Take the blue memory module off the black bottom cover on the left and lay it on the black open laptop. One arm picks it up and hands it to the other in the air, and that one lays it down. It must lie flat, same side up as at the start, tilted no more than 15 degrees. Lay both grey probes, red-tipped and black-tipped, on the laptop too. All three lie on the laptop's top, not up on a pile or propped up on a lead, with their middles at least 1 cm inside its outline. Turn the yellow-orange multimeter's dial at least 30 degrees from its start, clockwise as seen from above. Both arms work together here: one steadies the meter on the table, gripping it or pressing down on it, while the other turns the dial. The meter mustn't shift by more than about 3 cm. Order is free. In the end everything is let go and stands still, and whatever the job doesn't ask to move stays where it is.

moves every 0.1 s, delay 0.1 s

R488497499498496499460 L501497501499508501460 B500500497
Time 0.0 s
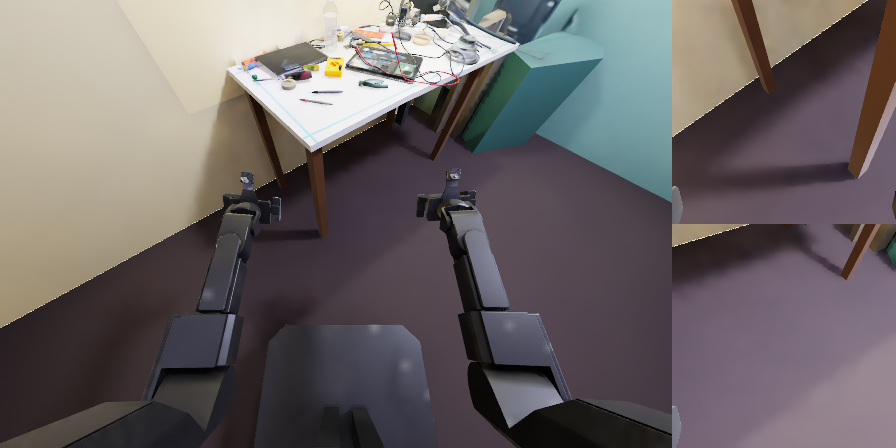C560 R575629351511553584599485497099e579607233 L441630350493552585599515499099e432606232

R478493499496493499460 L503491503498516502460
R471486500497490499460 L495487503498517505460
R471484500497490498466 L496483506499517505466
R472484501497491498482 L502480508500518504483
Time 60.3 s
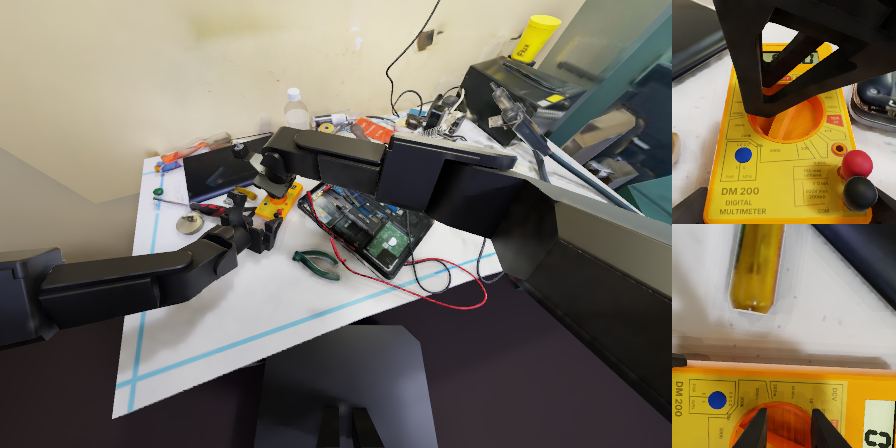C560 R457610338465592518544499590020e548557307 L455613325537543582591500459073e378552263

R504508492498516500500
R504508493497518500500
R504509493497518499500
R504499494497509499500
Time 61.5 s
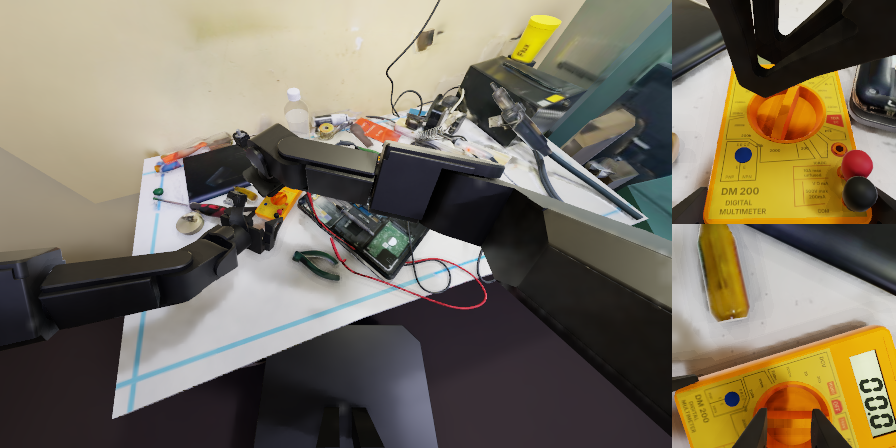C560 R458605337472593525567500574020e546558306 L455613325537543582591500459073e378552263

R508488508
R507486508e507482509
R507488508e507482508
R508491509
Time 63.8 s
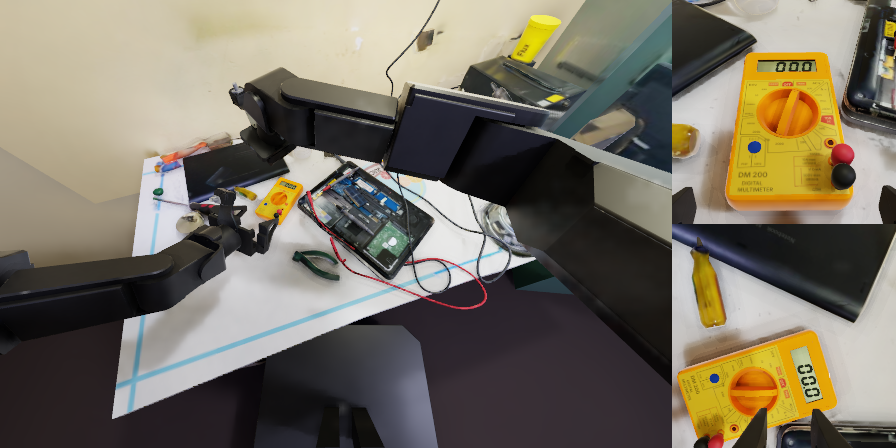C560 R462585345472592527568499574020e550541312 L452603319536545582591500460087e375546260

R499504496 L502481494
R499505496e499493501 L501484496
R498504496e498491502 L499485497
L498487498
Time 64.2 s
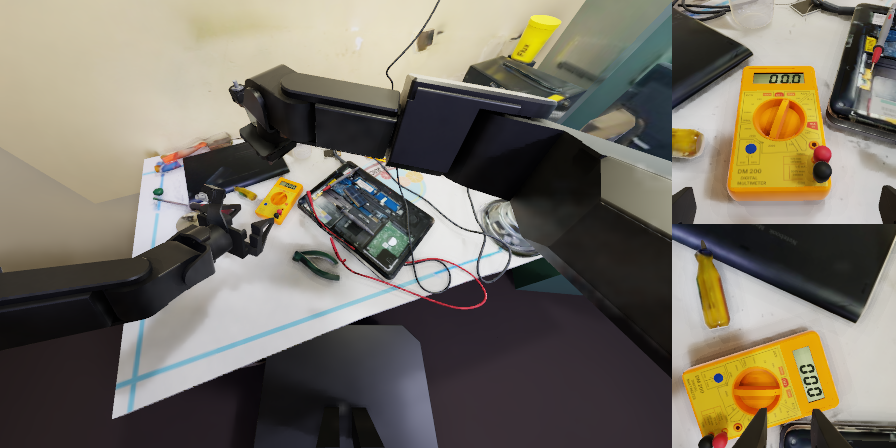C560 R462588343473593524567500574020e550539313 L452599316537544581591499459087e372543257

R499497501 L499487498
R499499499 L499487498
L499487499
Re499489502 L500489500
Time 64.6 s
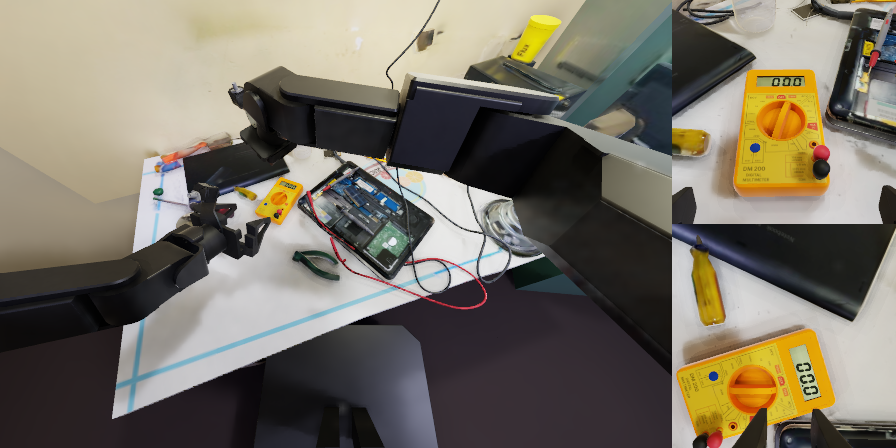C560 R462587343473593525567499574020e550538313 L452597315537544581591499459087e372541256

Re499489502 L500492501
R502499502 L500494501
R500503499 L500495501
R500504499 L500495501
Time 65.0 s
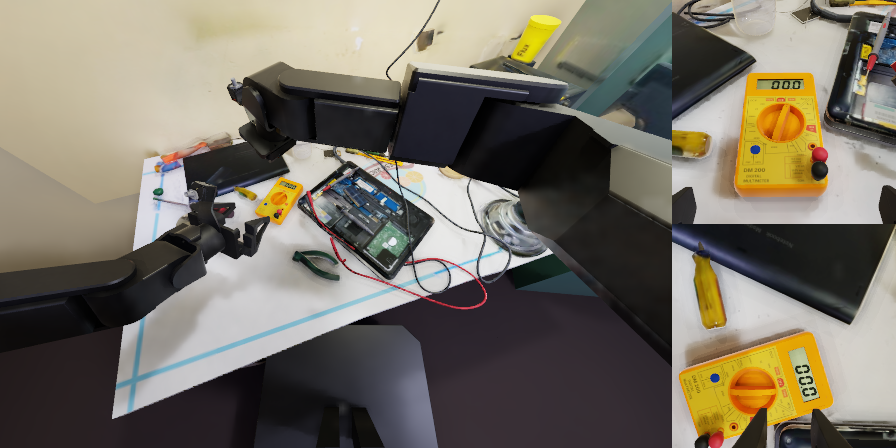C560 R462585344472593526567500574020e550536313 L452595315538544582591499458087e371540256

R500503499 L500496501
R500502499 L500497501
hold
hold
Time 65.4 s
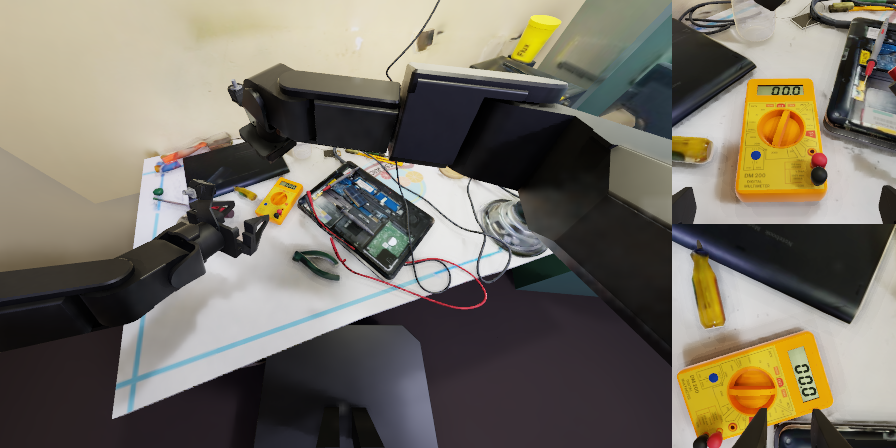C560 R462586343473593525567500574020e550536313 L452594315538543582591499458087e371540256

hold
hold
hold
hold
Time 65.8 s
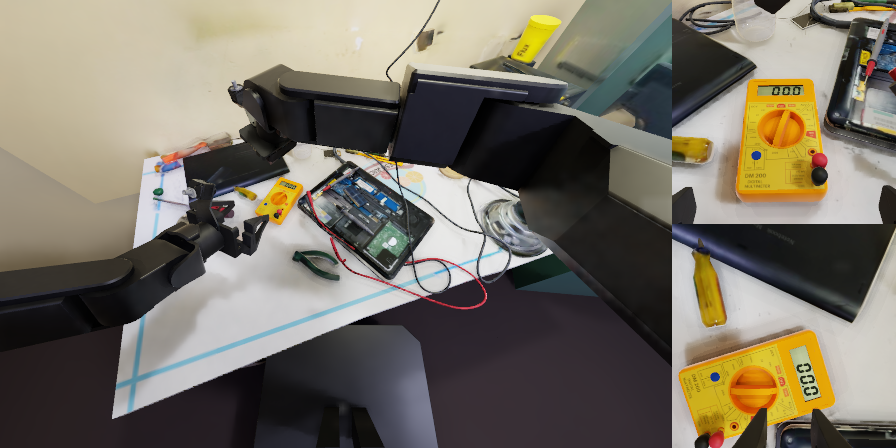C560 R462586343473593525567500574020e550536313 L452594315538543582591499458087e371540256

hold
hold
hold
hold
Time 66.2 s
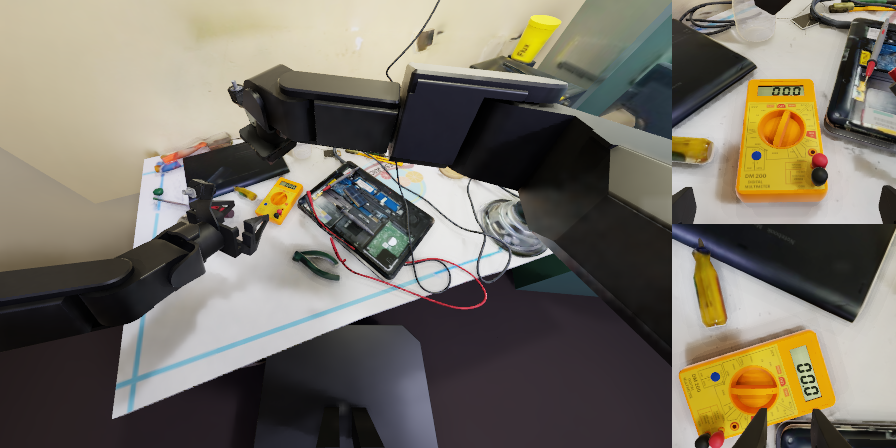C560 R462586343472593525567500574020e550536313 L452594315538543582591499458087e371540256

hold
hold
hold
hold
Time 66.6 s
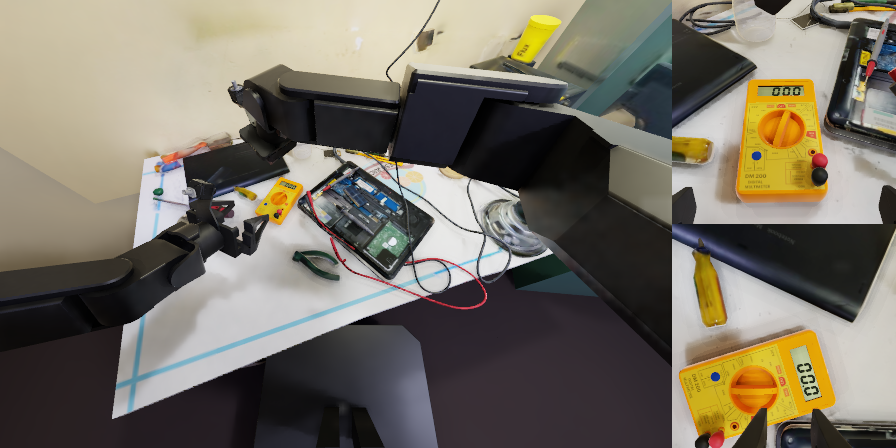C560 R462586343472593525567500574020e550536313 L452594315538543582591499458087e371540256

done
